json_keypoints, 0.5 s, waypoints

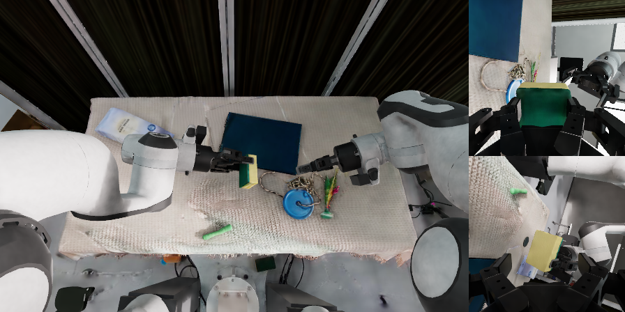R 425 -163 214, -25 92 -30, -31 22 93, 85. L 448 -12 179, 5 -94 -34, 4 -34 94, 50. Camera 185 6 879, 38 2 -93, 6 -100 1
{"right": {"points": [454.9, -273.1, 249.7, 440.9, -174.1, 165.2, 408.5, -151.3, 262.4]}, "left": {"points": [440.9, 100.8, 219.6, 449.0, -23.8, 211.6, 446.0, 0.2, 145.5]}}

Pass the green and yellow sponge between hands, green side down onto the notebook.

{"right": {"points": [460.8, -256.3, 216.4, 449.8, -141.9, 153.7, 440.1, -133.8, 257.8]}, "left": {"points": [470.7, 81.9, 208.3, 477.4, -38.9, 209.8, 477.0, -35.4, 179.5]}}
